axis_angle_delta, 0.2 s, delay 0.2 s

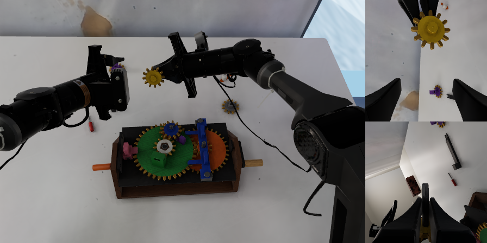R 454 46 189, 19 90 -40, -39 -30 -87, 9. L 424 137 202, 76 -42 -49, -55 -1 -84, 72. Camera 2 4 683, 52 -3 -85, -2 -100 2

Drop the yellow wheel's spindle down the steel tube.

right position: 1.9 1.6 -3.1; rotation: 0.42 0.81 -0.40 13.2; gripper: 0.0
left position: -1.2 -3.5 -0.9; rotation: 0.15 0.17 -0.98 8.4; gripper: 7.3
